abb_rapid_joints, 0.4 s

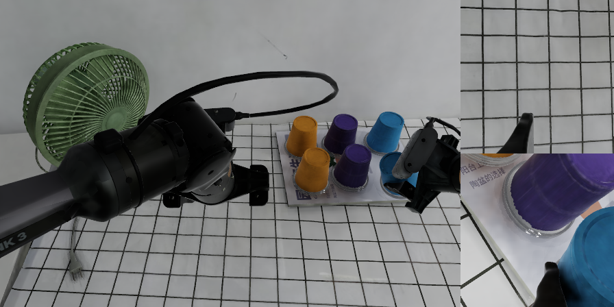R joints -9 101 -46 -88 -22 27, 410 -267 82, 65 29 -70, 72 -55 43, 60. L joints -48 94 -75 18 55 -52, 305 64 173, 41 -8 -91, -5 -100 6, 87. Camera 13 37 584, 67 2 -74, 0 -100 -3
T_ROB_R: MoveAbsJ [-9.4,100.7,-46.2,-88.4,-22.2,27.1], vmax, fine, tool0;
T_ROB_R: g_MoveTo 59.8;
T_ROB_L: MoveAbsJ [-47.9,93.7,-74.5,17.8,55.4,-51.9], vmax, fine, tool0;
T_ROB_L: g_MoveTo 87.2;

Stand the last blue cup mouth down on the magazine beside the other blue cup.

T_ROB_R: MoveAbsJ [-17.1,108.4,-52.9,-86.7,-35.6,39.2], vmax, fine, tool0;
T_ROB_R: g_MoveTo 41.6;
T_ROB_L: g_MoveTo 87.6;
